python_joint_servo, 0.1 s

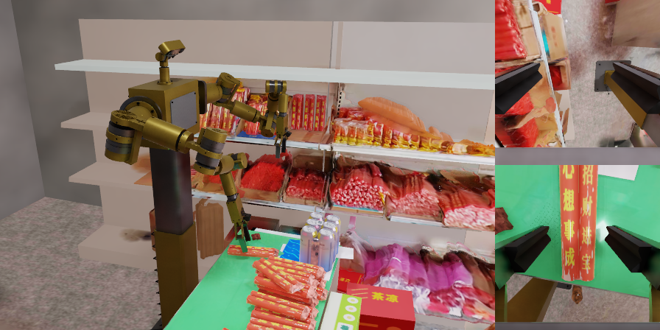R joints -16 76 -11 -86 60 73 83, 389 -176 40, 25 6 -97, 20 -98 -1, 75. L joints 34 50 -63 -113 -78 135 -68, 348 476 222, -1 -2 -100, -2 -100 2, 91. Camera 932 -1680 984, -32 88 -34, 94 34 0
right.servo_j([-0.284, 1.330, -0.195, -1.493, 1.039, 1.275, 1.454])
right.gripper.move(0.075)
left.servo_j([0.597, 0.869, -1.103, -1.977, -1.358, 2.348, -1.195])
left.gripper.move(0.091)

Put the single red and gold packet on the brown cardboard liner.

right.servo_j([-0.311, 1.340, -0.205, -1.477, 1.009, 1.263, 1.472])
right.gripper.move(0.076)
